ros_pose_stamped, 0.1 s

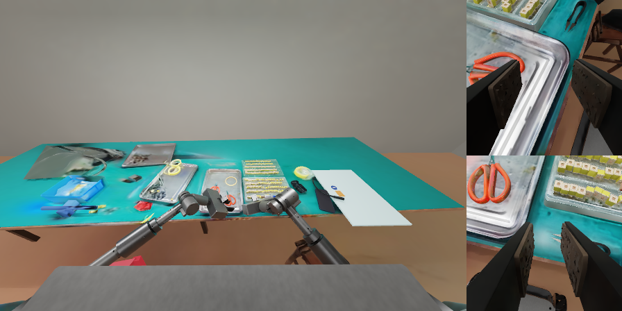R 493 -109 91, 54 15 -83, 26 -97 0, 23. L 500 16 77, 30 -63 -72, -90 -44 0, 44. Base. Camera 80 -1 760, 80 0 -61, 0 -100 0
right_pose: {position: {x: 0.4933, y: -0.1086, z: 0.0913}, orientation: {x: -0.948, y: -0.126, z: -0.290, w: 0.038}}
right_gripper: {position: 0.0225}
left_pose: {position: {x: 0.4997, y: 0.0160, z: 0.0770}, orientation: {x: 0.786, y: -0.492, z: 0.317, w: 0.199}}
left_gripper: {position: 0.0436}
base: {forward: 0.0000, left: 0.0000, turn_left: 0.000}

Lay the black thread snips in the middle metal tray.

right_pose: {position: {x: 0.4665, y: -0.1564, z: 0.0907}, orientation: {x: -0.949, y: -0.113, z: -0.291, w: 0.036}}
right_gripper: {position: 0.0226}
left_pose: {position: {x: 0.4994, y: -0.0310, z: 0.0720}, orientation: {x: 0.751, y: -0.529, z: 0.325, w: 0.227}}
left_gripper: {position: 0.0440}
base: {forward: 0.0000, left: -0.0001, turn_left: -0.001}
